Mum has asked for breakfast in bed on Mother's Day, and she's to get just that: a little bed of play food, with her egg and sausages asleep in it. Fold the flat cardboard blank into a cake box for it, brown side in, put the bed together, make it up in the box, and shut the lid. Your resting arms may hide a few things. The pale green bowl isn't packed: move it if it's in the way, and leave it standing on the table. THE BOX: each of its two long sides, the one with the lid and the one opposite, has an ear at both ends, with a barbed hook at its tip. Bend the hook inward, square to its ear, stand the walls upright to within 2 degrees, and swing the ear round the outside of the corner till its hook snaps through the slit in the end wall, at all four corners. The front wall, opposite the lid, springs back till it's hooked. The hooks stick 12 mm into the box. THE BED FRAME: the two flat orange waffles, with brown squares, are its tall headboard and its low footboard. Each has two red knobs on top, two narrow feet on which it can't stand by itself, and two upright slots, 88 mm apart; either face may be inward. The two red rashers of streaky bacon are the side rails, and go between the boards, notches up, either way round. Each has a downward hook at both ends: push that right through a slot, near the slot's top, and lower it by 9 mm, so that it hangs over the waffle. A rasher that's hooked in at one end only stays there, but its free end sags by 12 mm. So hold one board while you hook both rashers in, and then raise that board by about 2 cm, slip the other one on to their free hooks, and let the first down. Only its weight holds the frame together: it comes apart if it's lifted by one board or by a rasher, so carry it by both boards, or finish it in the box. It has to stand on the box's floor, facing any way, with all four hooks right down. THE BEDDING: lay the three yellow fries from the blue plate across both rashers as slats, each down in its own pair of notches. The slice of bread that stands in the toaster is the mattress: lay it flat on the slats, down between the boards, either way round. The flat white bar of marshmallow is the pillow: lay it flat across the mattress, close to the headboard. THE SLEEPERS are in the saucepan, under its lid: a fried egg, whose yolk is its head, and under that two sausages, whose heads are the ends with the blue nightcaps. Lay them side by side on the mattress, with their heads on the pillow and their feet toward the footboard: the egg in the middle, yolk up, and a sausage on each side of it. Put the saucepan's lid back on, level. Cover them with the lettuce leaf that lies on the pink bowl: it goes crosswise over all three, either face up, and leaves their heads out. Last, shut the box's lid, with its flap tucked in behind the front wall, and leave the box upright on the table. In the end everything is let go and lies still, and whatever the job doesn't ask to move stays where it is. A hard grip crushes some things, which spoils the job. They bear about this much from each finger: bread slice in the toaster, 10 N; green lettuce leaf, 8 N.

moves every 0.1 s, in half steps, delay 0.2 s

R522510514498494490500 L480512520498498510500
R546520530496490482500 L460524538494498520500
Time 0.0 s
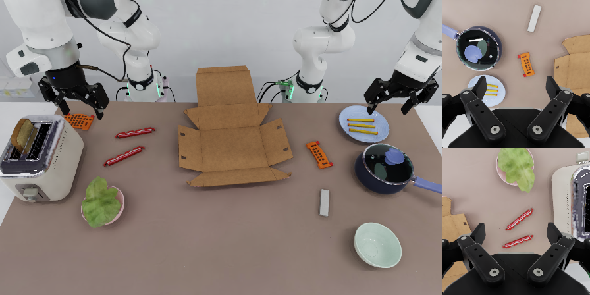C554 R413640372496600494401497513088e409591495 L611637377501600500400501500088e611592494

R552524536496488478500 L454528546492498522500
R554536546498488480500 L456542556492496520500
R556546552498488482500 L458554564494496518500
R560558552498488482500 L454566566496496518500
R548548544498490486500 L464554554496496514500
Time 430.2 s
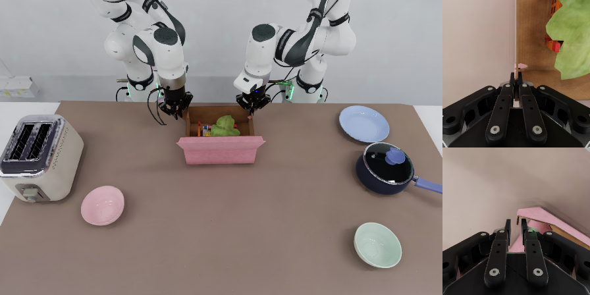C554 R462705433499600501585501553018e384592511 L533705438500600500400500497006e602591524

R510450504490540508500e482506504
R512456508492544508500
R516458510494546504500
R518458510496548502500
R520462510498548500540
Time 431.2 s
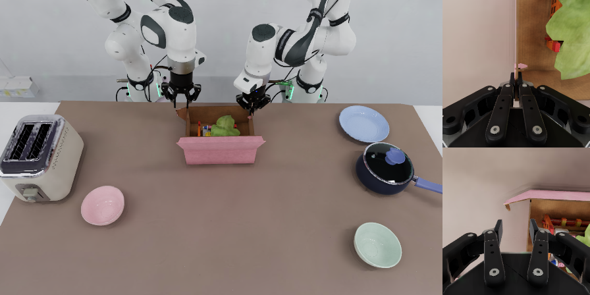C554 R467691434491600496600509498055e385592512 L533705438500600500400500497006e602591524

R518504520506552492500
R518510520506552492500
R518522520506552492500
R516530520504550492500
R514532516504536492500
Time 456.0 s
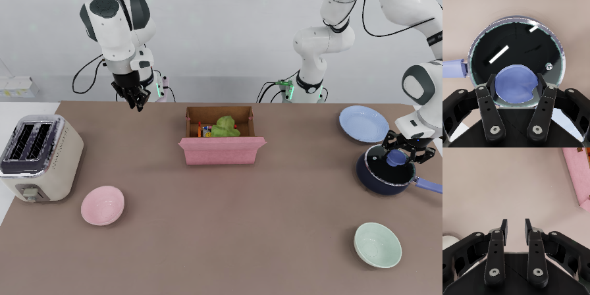C554 R430677417499600500590500456028e376596523 L651698381501600501417500556062e617594489

L500500502498502502519
L500500502498502502519
L500500502498502502519
L498500504500502502512
L492500504
L490498502
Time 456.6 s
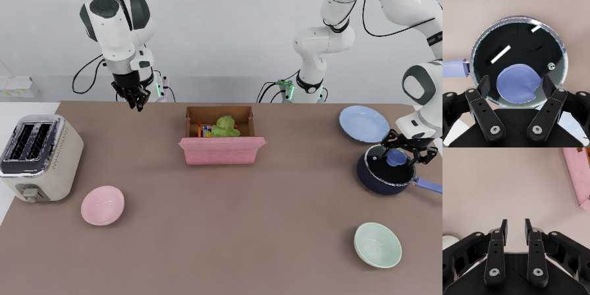C554 R430677417499600500590500456028e376596523 L653698380501600500417501556081e617594489

L490498502
L490498502
L492498502
L494498504
L496498504
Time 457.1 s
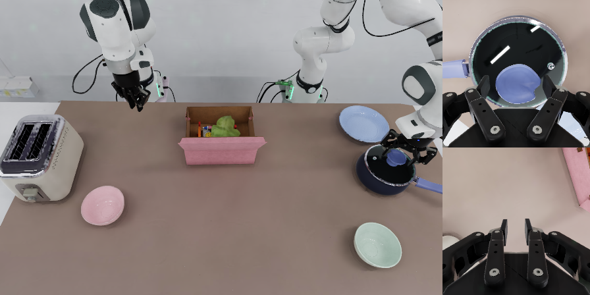C554 R430677417499600500590500456028e376596523 L652698380500600500418500557080e617594489

L498498504
L498468504
L498440502
L490424502504490506500
L482420498510480512500
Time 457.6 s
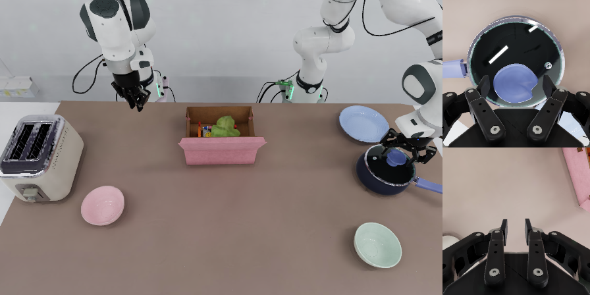C554 R430677417499600500590500456028e376596523 L651696381499600501418499557080e617593490

L468434496516468518500
L458450494520460520500
L448468490524458522500
L442480486526458522500
L436488482528458524500
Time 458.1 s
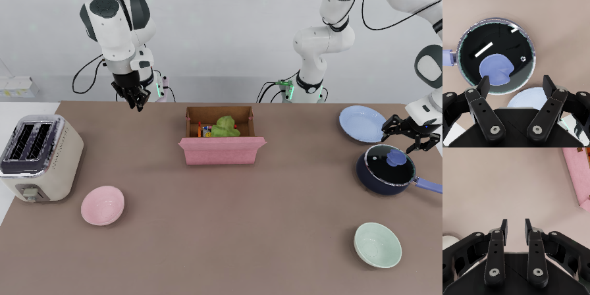C554 R430677417499600500590500456028e376596523 L642683385486599507411484543080e617593492

L434494480530458524500
L430496480532460522460
L430496480534460522460
L428494478534462522460
L428494478536462522471
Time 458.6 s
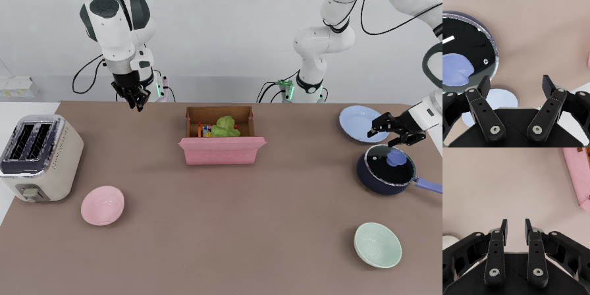C554 R430677417499600500590500456028e376596523 L628679387466593517409463519071e617594488

L428494476536464522486
L428496476538464522500
L428496476538466522500
L428496476540466522500
L430494474540466524500
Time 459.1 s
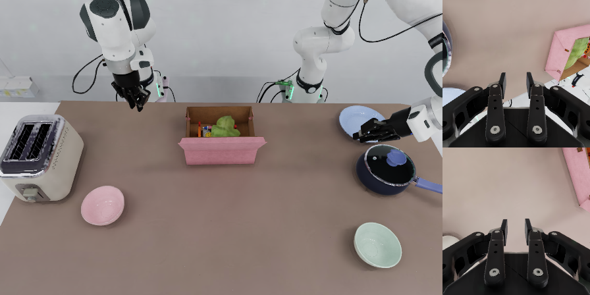C554 R430677417499600500590500456028e376596523 L609675387444579526417445488034e618597481

L430494472542468524500
L432492472542470524500
L434492470542470522500
L434492468544472522500
L434492470544472524500
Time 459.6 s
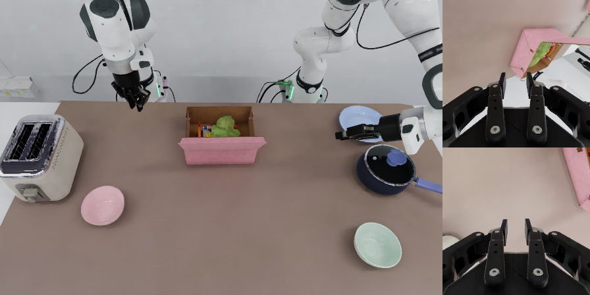C554 R430677417499600500590501456028e376596523 L594672385427562529432437463034e618599477

L434492470546474524500
L436494470546474524500
L436494470548476524500
L436494472548476526500
L436494474548476526500
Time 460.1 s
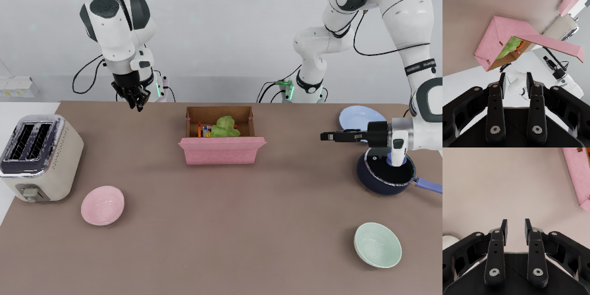C554 R430677417499600500590501456028e376596523 L577666381412538527453439436034e618601472

L436494474548478526500
L436492474550478526500
L436492472550480526500
L436494470550480526500
L436496468550480526500
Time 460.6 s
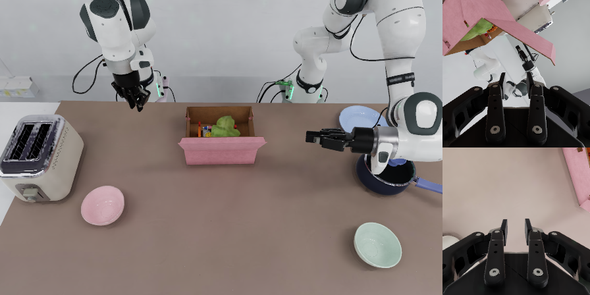C554 R430677417499600500590501456028e376596523 L564661377403514522474451417034e617603469

L434498466550480526500
L434500464550480524500
L454508472538486514500
L458508474536488514500
L462506474534490512500
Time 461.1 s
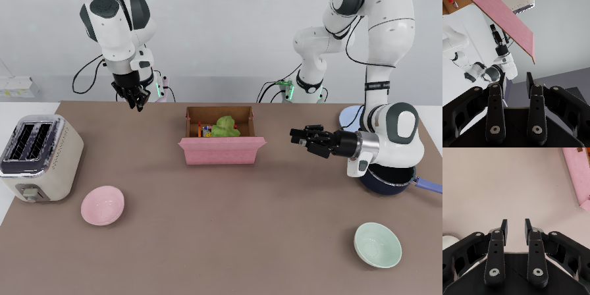C554 R430677417499600500590501456028e376596523 L552656373401492513490469405034e616604468

L462506472534488514500
L472512478528492508500
L474514480526494506500
L480512480524494506500
L480510480522494506500
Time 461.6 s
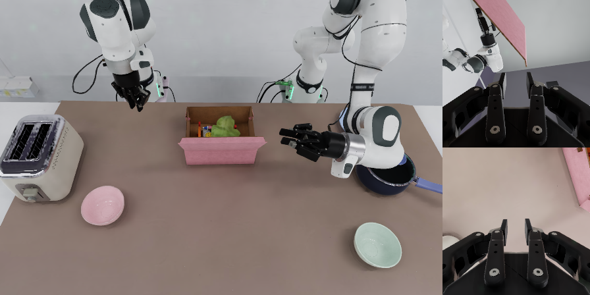C554 R430677417499600500590501456028e376596523 L545654371402481506497483402034e614604468

L480512482522494506500
L478512482522494504500
L480512482522494504500
L480510484522494504500
L486512486518496502500
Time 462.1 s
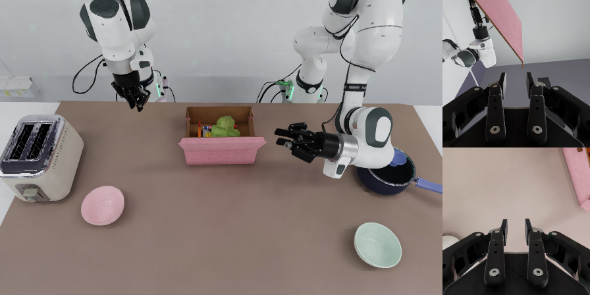C554 R430677417499600500590501456028e376596523 L541652370403475501501491400034e613604468

L490514488514496500500
L496514488512498498500
L498512488510498496500
L498512488510498496500
L498512488510498496500
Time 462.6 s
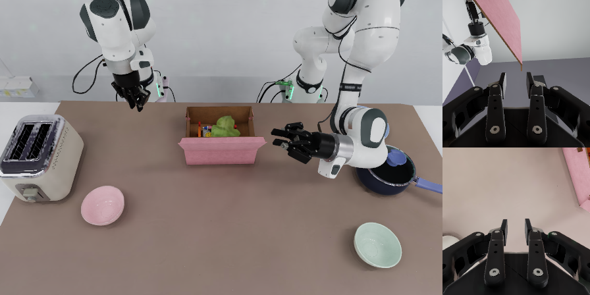C554 R430677417499600500590501456028e376596523 L540652370404473499502495400034e612603468

L498510490508498498500
L498506494
L498504496
hold
hold
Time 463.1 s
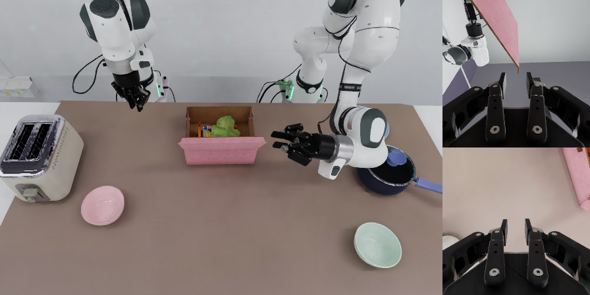C554 R430677417499600500590501456028e376596523 L539654368403474497503499400034e612603468

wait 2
L482496498
L462490496
L446486496502500500500
L440484494
L452482494
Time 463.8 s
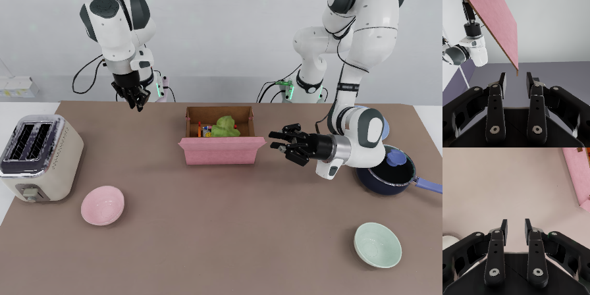C554 R430677417499600500590501456028e376596523 L537653368404474496504500400034e612603468

L466482494
L486484494
L496486492
L502488492
L502490492
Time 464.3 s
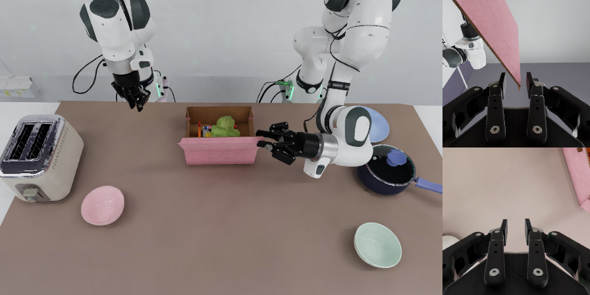C554 R430677417499600500590501456028e376596523 L528652368404473496504501400034e609603469

L502490492
L502490492
L502490494
L502494496
L502498498500500498466
L502502500500500498466
L502504502500500500468
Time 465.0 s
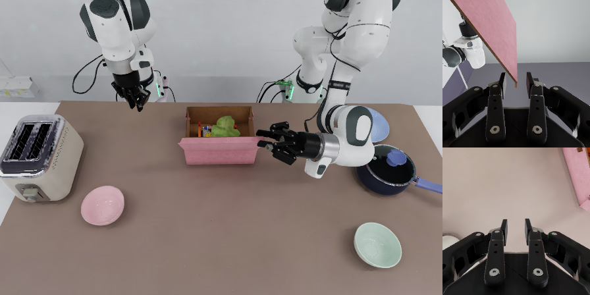C554 R430677417499600500590501456028e376596523 L528651367404474496504500400033e609603469

L502502504500500500483
L502502504
L502502504
L502502504
L502502504
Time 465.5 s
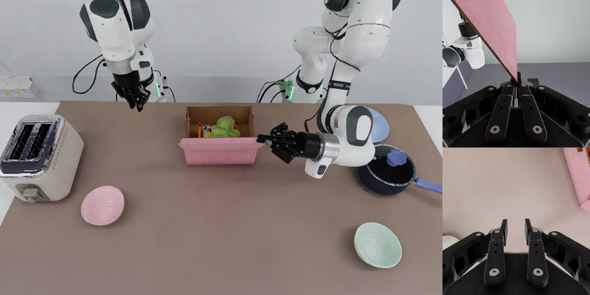C554 R430677417499600500590501456028e376596523 L528651367404474496504500400004e609603469

L502502504
L502502504
L502502504
L500496522482500498497
L500490540466500498497
L500484556452502498497
L498480568444502498497
L498480574442504498497
L498482578440504498497
L498486578440504498497
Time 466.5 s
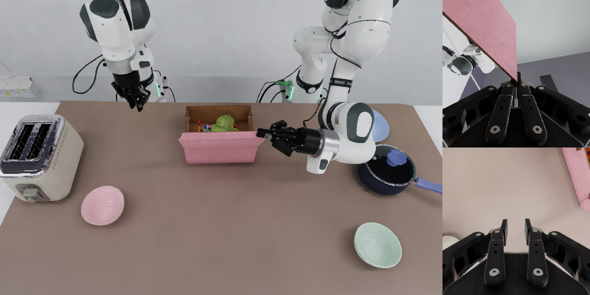C554 R430677417499600500590501456028e376596523 L528649373403475501505475403004e609601472

L500488578440502498497
L500490578440502498497
L500492580440502498497
L500494580440504498497
L500496580442504498497
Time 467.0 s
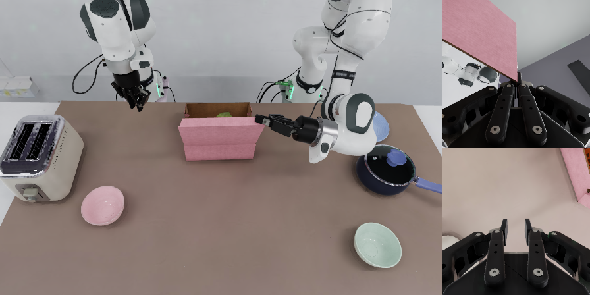C554 R430677417499600500590500456028e376596523 L527647384403479510504442418004e609598477

L502500580442504498497
L502502578440504498497
L500504578440504498497
L500506578440504498497
L500508578440504498497
